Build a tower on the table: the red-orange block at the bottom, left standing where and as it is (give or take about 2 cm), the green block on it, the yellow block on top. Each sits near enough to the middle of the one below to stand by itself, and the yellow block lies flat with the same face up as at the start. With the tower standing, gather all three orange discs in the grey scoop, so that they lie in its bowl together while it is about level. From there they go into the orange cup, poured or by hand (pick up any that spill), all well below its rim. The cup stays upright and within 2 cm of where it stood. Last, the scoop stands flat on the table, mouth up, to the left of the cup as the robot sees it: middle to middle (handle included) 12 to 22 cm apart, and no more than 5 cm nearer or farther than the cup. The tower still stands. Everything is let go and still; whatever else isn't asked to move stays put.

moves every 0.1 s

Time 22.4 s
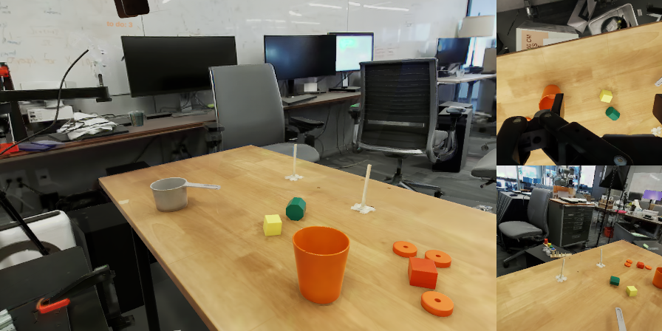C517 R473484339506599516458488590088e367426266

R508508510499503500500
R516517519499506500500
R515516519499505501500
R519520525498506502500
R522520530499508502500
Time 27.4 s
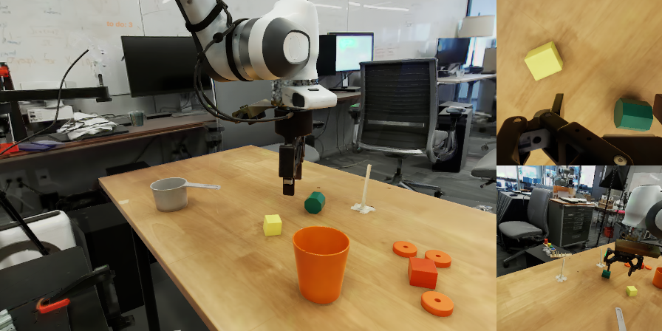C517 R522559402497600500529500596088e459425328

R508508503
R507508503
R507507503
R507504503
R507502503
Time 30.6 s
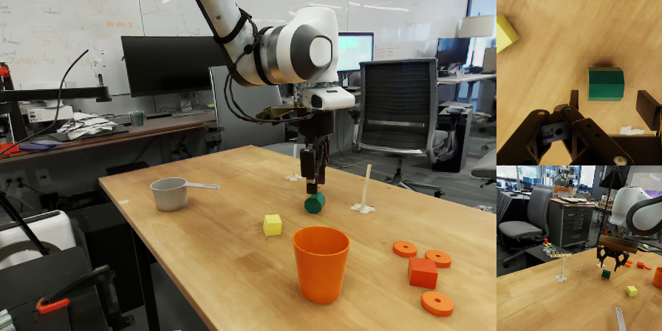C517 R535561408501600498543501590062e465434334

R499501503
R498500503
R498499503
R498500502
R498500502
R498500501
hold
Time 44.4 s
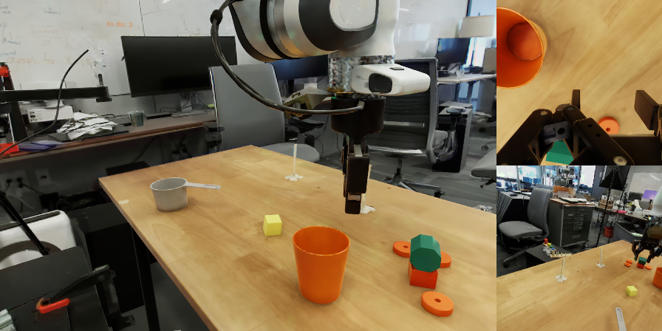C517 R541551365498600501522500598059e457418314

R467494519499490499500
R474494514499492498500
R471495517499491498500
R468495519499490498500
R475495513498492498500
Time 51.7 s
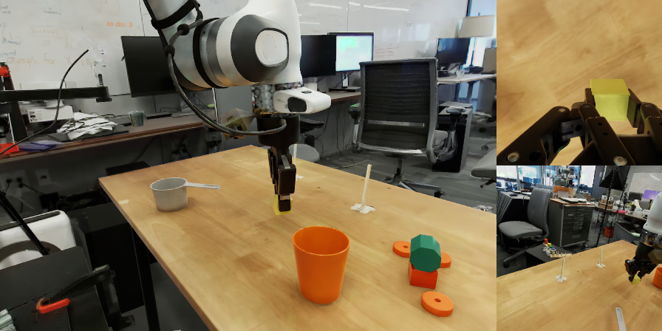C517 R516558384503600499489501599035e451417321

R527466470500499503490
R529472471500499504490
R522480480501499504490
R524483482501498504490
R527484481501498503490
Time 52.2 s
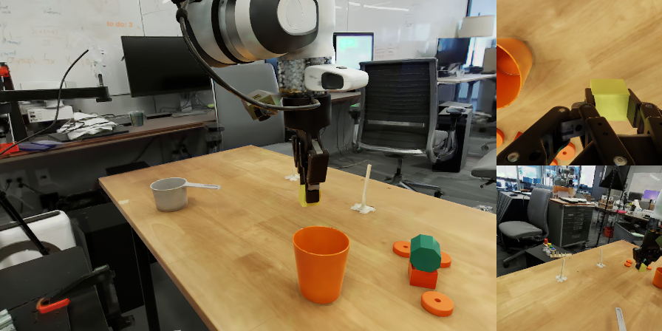C517 R527550374503600499490501599035e450415315

R522487485501498503490
R526487482501498503490
R529488480501498504490
R523490485501498504490
R528491484502499504490
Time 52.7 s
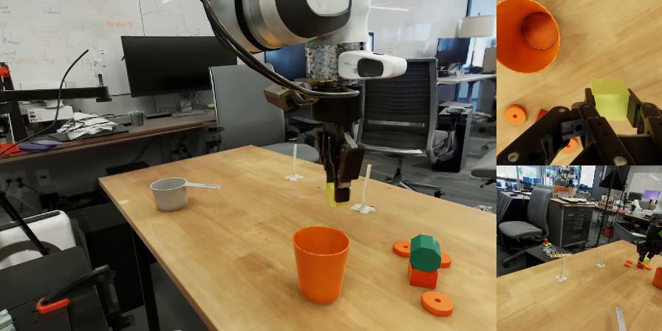C517 R536546365503600498490502599035e451415313

R531494482502498504490
R526496488502498504490
R530498485502498504490
R533500483502498504490
R528500488502498504490
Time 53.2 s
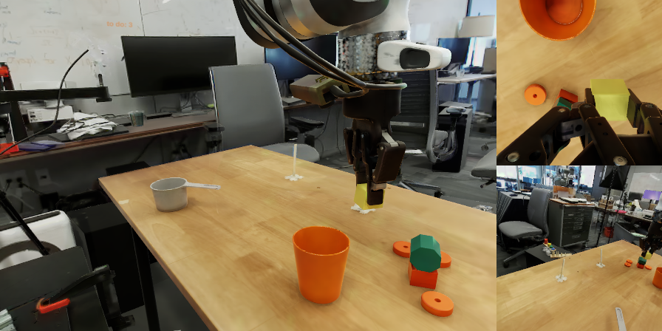C517 R546545357503600498490502599035e455416311

R531502485502498504490
R533503484502498504490
R528502488502498504490
R528504488502499504490
R526506490503499504490
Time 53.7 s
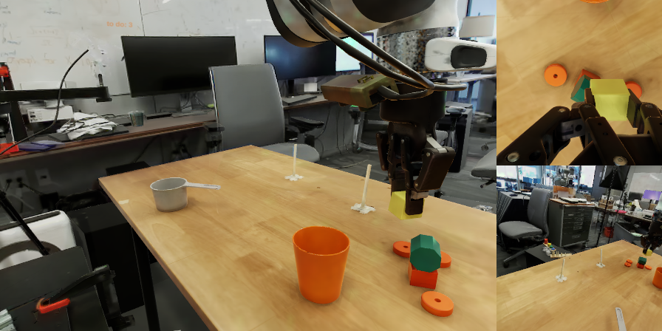C517 R556545349503600497490503599035e459419310

R525507491503498504490
R523507493503498504490
R516509497502498504490
R511511502502498504490
R506511505503498504490
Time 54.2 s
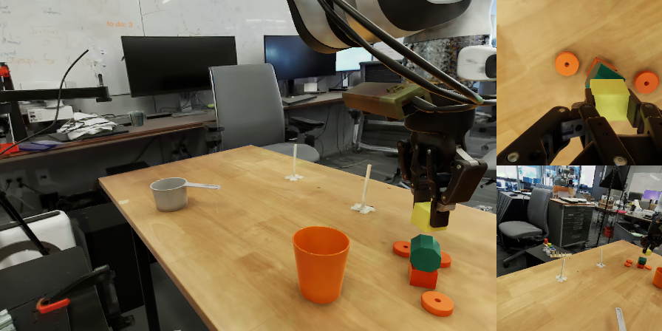C517 R561548346502600497490503599035e464422310

R504511506503498503490
R504511506503498503490
R505510506503498502490
R506510506503498502490
R507507506503498502490
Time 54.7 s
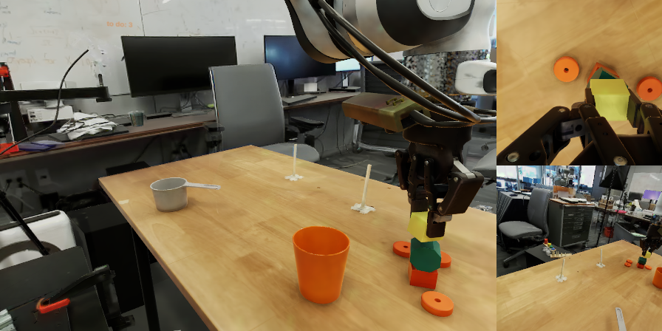C517 R561552345501600497490503599035e465423310

R508505506503498501490
R508503506503498501490
R508501506503498501490
R507501506503498501490
R507501506503498501490
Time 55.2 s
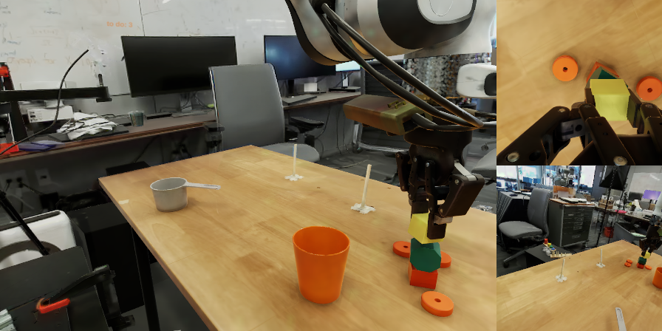C517 R561552346501600498489502599035e466424310

R506502505503499501490
R504502503
R502501501
hold
R498499501
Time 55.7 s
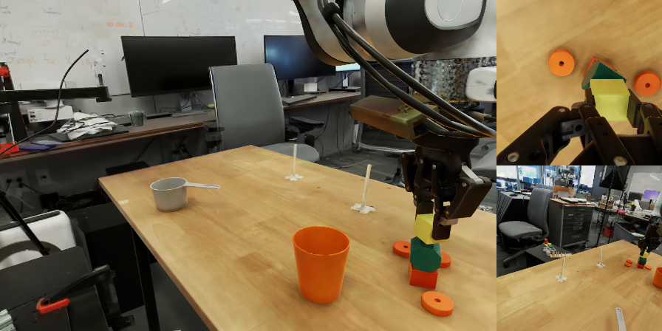C517 R563553347500600500488500599035e468425310

R497499501
R497499501
R497499500
R497499499
R498499499
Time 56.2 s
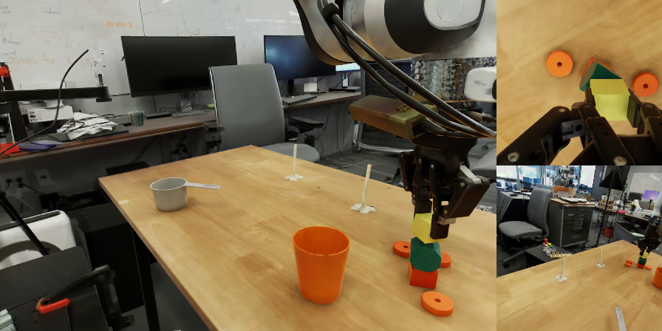C517 R563553347500600500488500599035e468425310

R498499499
R499498499
R499498500
R499501499
R500504499
R501507499
R501507499
R501507499
R501506500
R501505500
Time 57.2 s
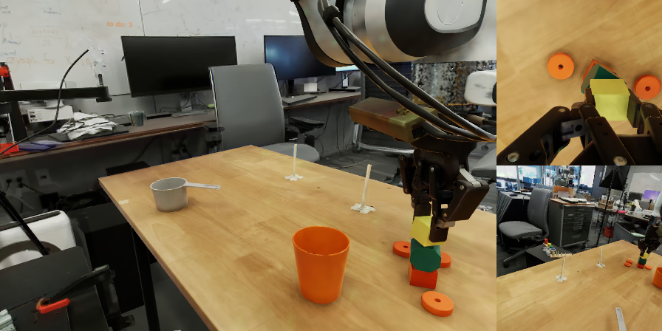C517 R562554347499600500488500599035e468426310

R502504500
R502503500
R503501500
R503501501
R502501500
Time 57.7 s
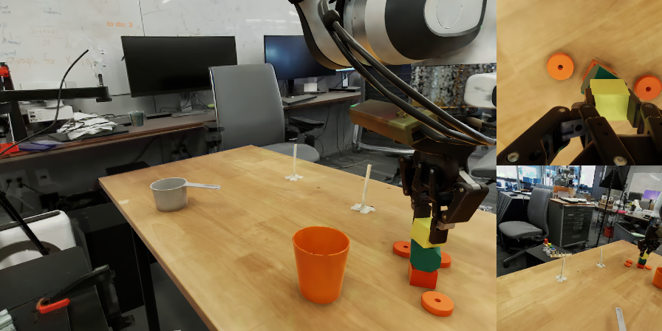C517 R563555347499600500488500599034e468426310

hold
hold
hold
R500501500499500500526
R500501500499500500526
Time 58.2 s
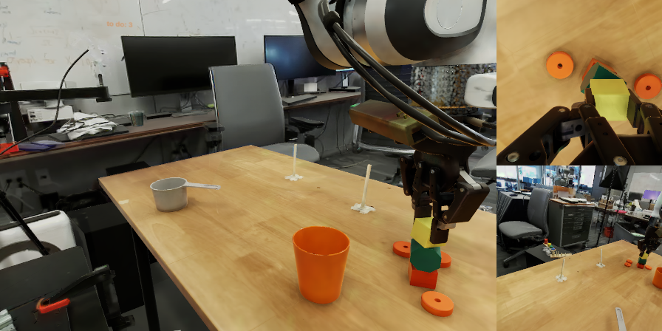C517 R563555347500600500488500599038e468426310

R500501500499500500526
R500500500499500500518
R501498500499500500509
R501497500
R501497500
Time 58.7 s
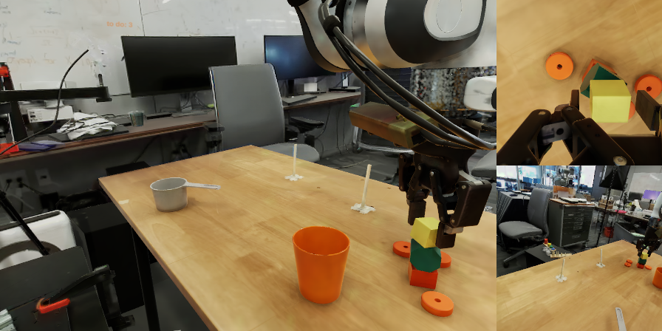C517 R563555347500600500488500599061e469426311

R500498499
R499498499
R499499498
R499499498
R499499498
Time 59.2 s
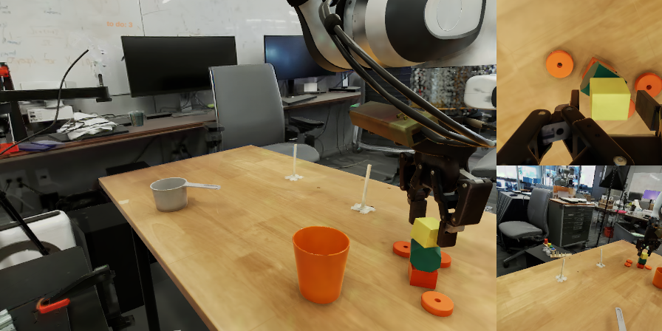C517 R563555347500600500488500599061e469426311

R498499499
R498499499
hold
hold
hold
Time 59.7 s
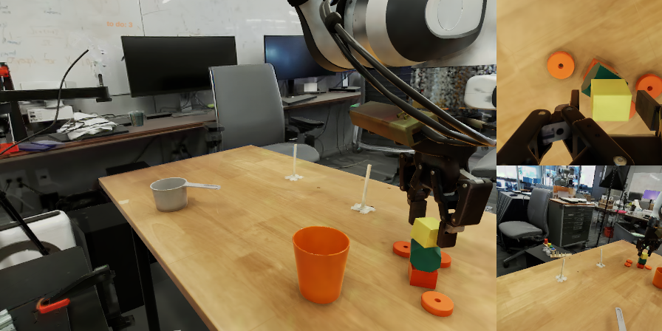C517 R563555347500600499488501599061e468426311

hold
R500475500
R500451500
R495451499501492497505
R489459498502484493505
R482477495503477492508
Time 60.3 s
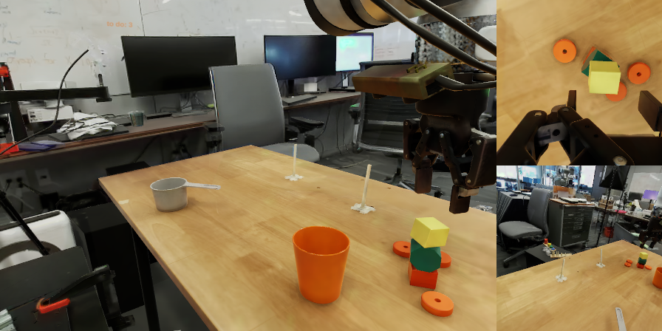C517 R564542347503600499481501598066e463421309

R476491491503474491500
R477500486504473490508
R479504482505472489500
R483507481506472489507
R485509482508472490500
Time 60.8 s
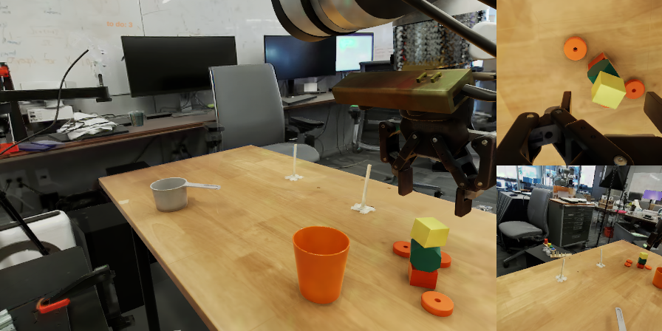C517 R560543342512599506451501587076e457416305

R489513485509472490500
R492515486509472490500
R496518487509473490500
R498521488509473490500
R503527490509473490500
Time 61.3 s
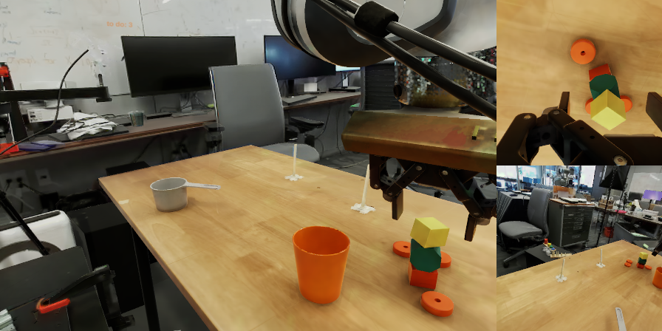C517 R558547338516597520426499567078e457416299

R506532491510473490500
R510539493510477492500
R512540494509481493500
R515536497508485494500
R515530501506491494500
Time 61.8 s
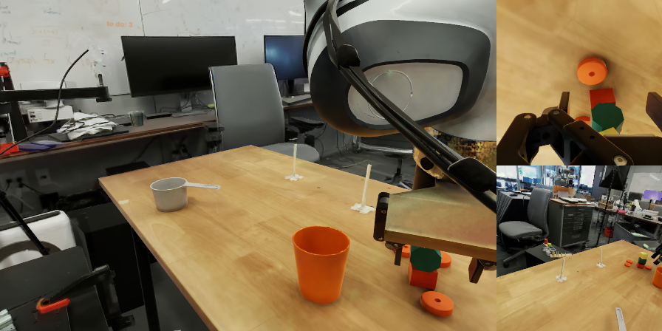C517 R558560334513594533410498543078e466423289

R514524503505496495500
R512520504503499496500
R510516504503500496500
R509513503502500496500
R509512502502500496500
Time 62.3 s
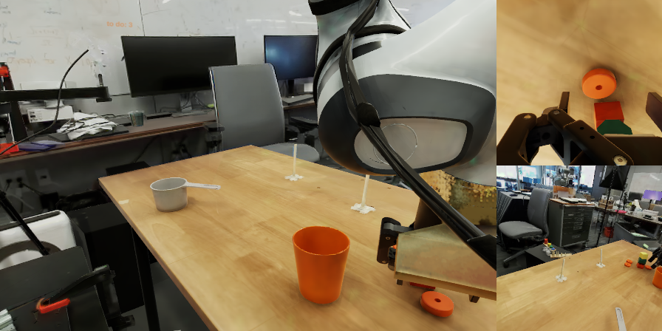C517 R559567335513592536408498540078e472428286

R508511501501500496500
R508511501501500496500
R508511500501500496500
R508508500501500496500
R508506500501500497500
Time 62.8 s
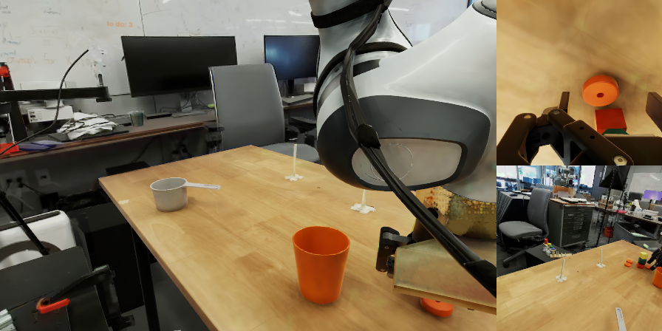C517 R559571335513592537408498539078e474430285

R508504499501500497500
R507503499501500497500
R507502499500500497500
R506502499500500497500
R506502499500501497500
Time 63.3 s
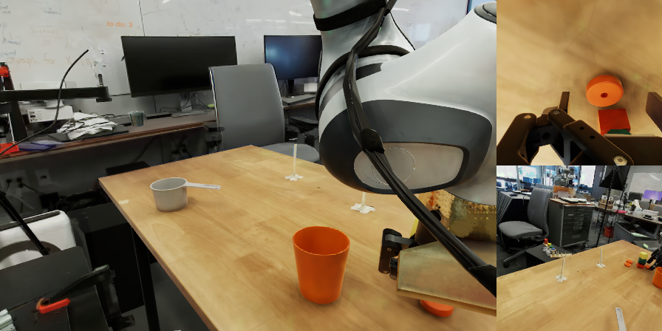C517 R560571335514592537408499539078e475431285

R504502499
R502501500
hold
hold
hold
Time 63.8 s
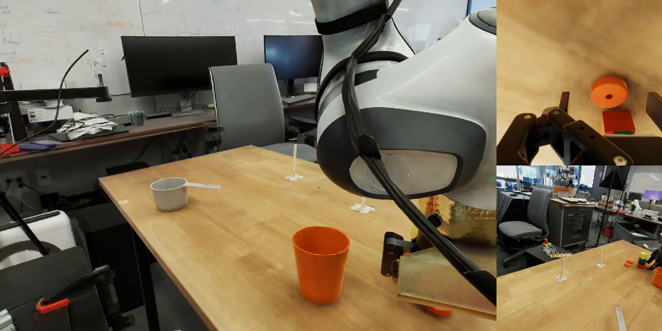C517 R561572335516592537408500540078e475432285

hold
hold
hold
R499500499500500500460
R499500499500500500460
R499500499500500500460
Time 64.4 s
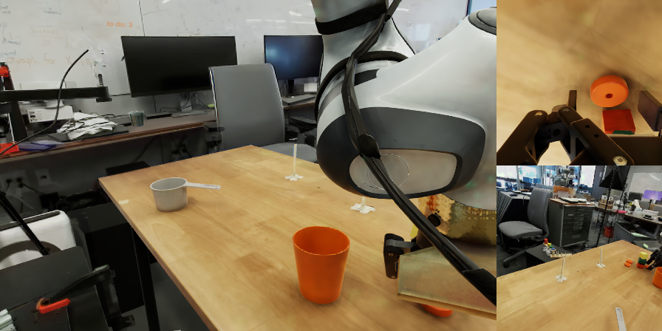C517 R561572335516592537408500540060e475432285

R499500499500500500460
R499500499500500500460
R499500499500500500460
R499500499500499500465
R499500499500499500465
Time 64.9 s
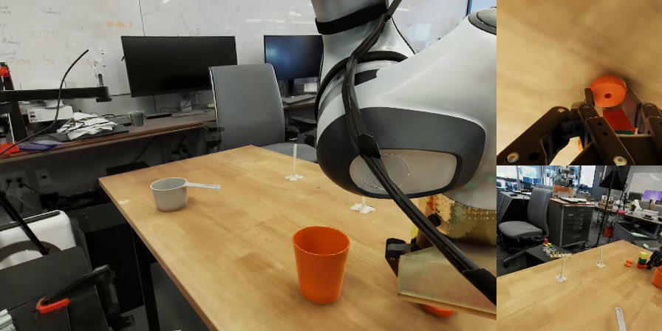C517 R561572335516592537408500540036e475431285

R495482493500500500465
R492464488
R485447488
R476436491
R465437504
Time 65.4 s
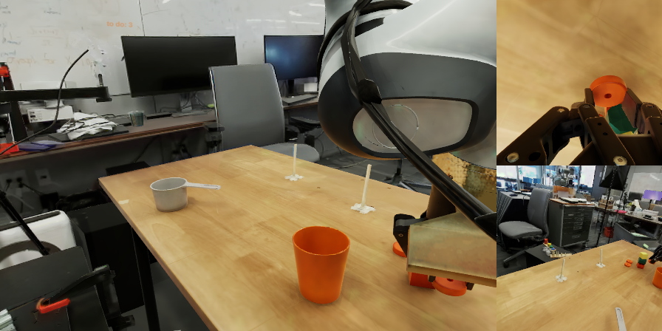C517 R562559333518590538409501541036e468425284

R456443517498498502490
R451458527497498503490
R450471530496498503490
R456481525495499503490
R458487525495500504490
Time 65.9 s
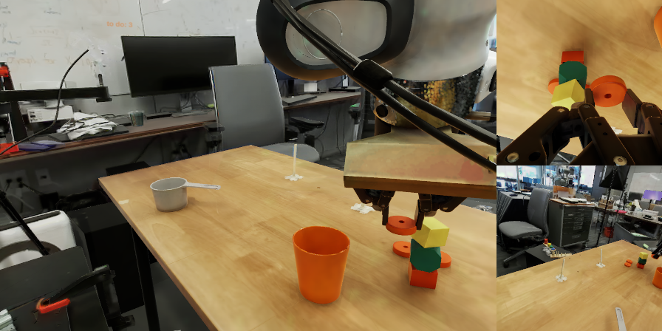C517 R551547343517591538407501538036e455415291

R459490527494500504490
R463491525494500504490
R462491527494500504490
R462492528493500503490
R465493524493500503490
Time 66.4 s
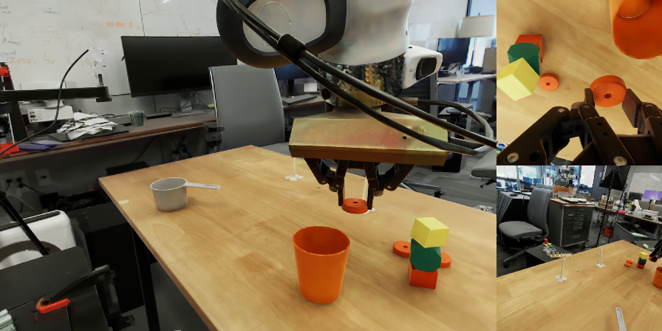C517 R538545356513593534407500536036e448411298

R463494524492500503490
R462495525492499503490
R465496521492499502490
R463496523492499502490
R463496523492500502490
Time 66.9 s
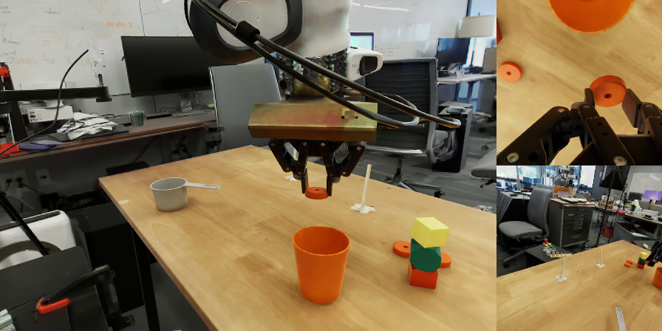C517 R528544367510595530406500533036e444410303

R465497521493500502490
R464497522492500502490
R463498522492499502490
R466498519492500502490
R464498520492500502490
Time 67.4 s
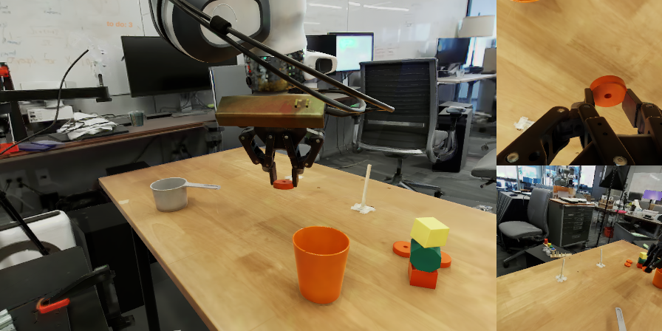C517 R514544379507597525405499531036e440409307

R463498521492500502490
R466498519492500501490
R465498520492499501490
R464498520492499501490
R467498518492500501490
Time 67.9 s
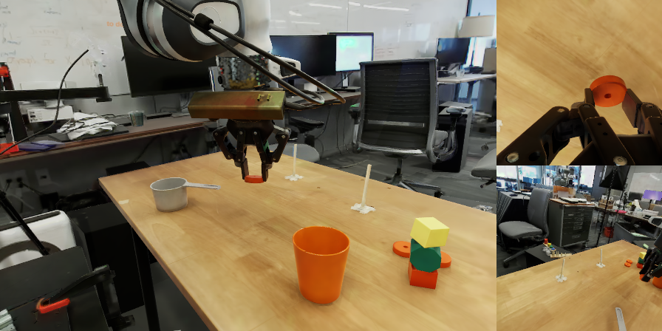C517 R503545388504598520404498528035e438409310

R467498520492500500490
R466498522492500500490
R470498520492500500490
R469498523492500501490
R468499524492500501490
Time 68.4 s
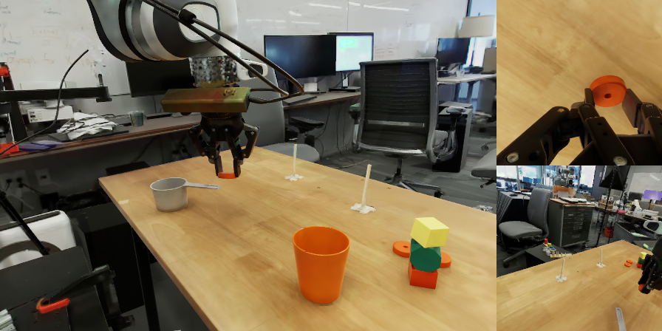C517 R490546397503599513403499526035e436408312

R472500523493500501490
R470502526493500501490
R468503527493500501490
R471504525494500501490
R469505526494500501490
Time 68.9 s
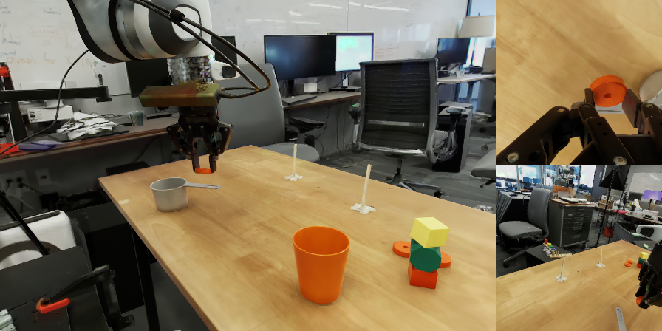C517 R475546406501600507403500523035e436410316

R469505526493500501490
R472505524493500501490
R471506526494500501490
R470507526495501500490
R473508524496501500490
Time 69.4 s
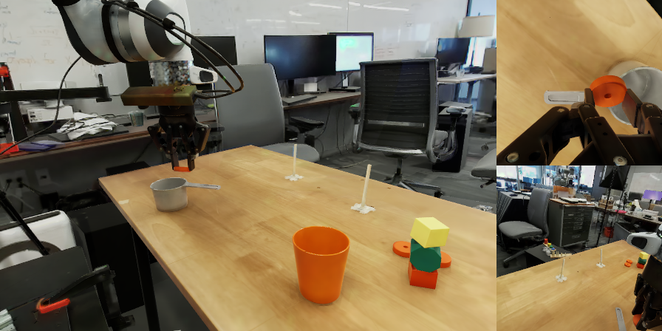C517 R461548416499600503402498521035e439412321

R476509521496501499490
R481509518497502499490
R486509515497502498490
R490508513497502498490
R493507511497502498490
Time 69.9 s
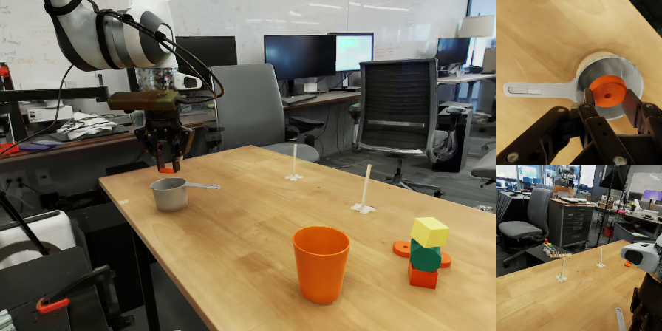C517 R452550422498600502402498521035e441414326

R495506509497502498490
R498504506497502498490
R502506504497502498490
R504508502498502497490
R506510501498502497490
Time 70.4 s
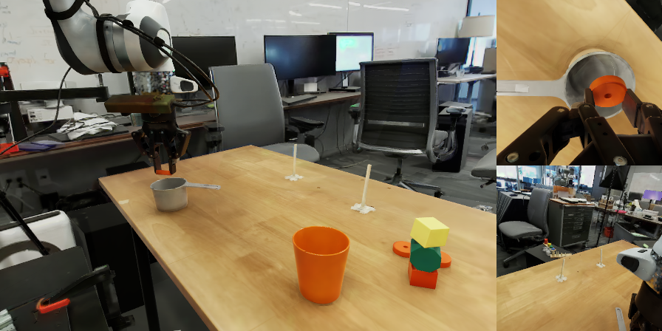C517 R450552423498600501402498521035e442416328

R505512501498502497490
R505509502498502498490
R505506503
R505503504
R505502504500501497490
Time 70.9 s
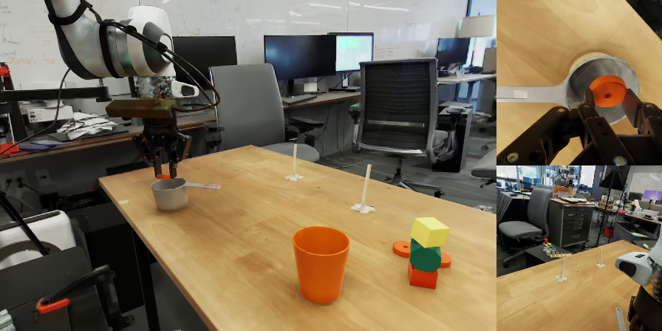C517 R450554423498600500402498521035e443417329

R505501504499501497490
R503501503
R502501502
hold
R501501498
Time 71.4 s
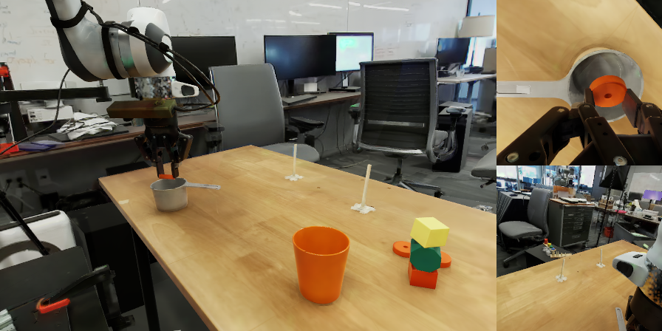C517 R451555424500600500403500522035e444417330

R501500498
hold
hold
hold
hold
R499508499
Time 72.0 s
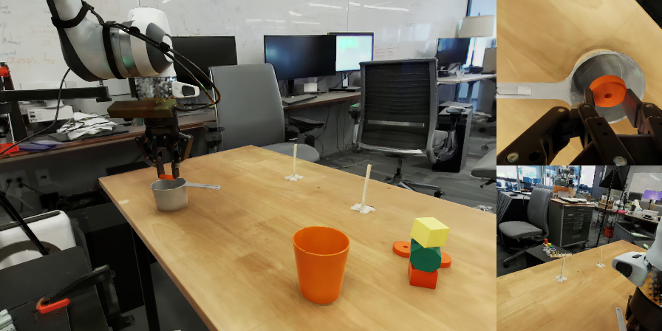C517 R451555424500600499403500522035e444418330

R499514499
R499519499
R498520501
R499518503
R499515505503501501490
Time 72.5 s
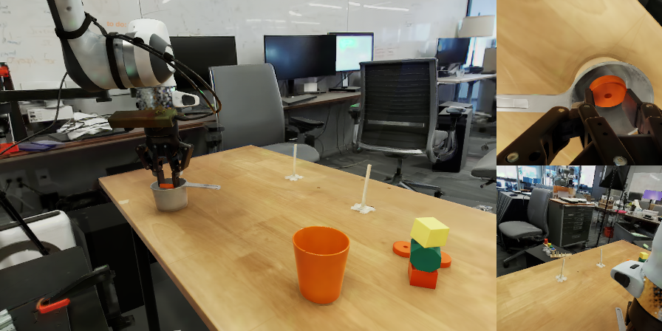C517 R451560422501600497402501522035e446420333

R499513506503501501490
R499512505503500501490
R499511505
R498510505
R498507505
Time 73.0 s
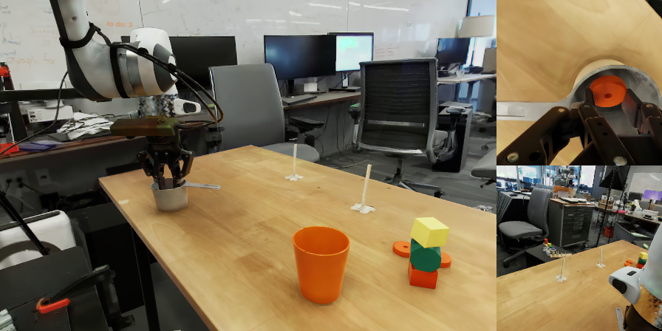C517 R451564422500600497402501522035e447422334

R498504505
R499502505
R499501505
R500501504
R499501502
